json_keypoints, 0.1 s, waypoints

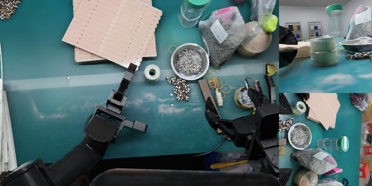R 261 -221 230, 80 13 -59, 15 -99 -1, 105. L 396 32 42, 88 -45 -16, -9 16 -98, 10. Camera 155 24 979, 16 -1 -99, -7 -100 0
{"right": {"points": [165.6, -236.8, 301.2, 251.5, -159.3, 231.0, 270.6, -283.1, 229.4]}, "left": {"points": [291.0, 86.0, 60.4, 395.0, 34.0, 27.2, 397.7, 29.4, 56.3]}}

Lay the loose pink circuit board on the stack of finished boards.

{"left": {"points": [290.3, 87.0, 59.5, 393.5, 36.1, 19.6, 397.6, 29.4, 60.8]}}
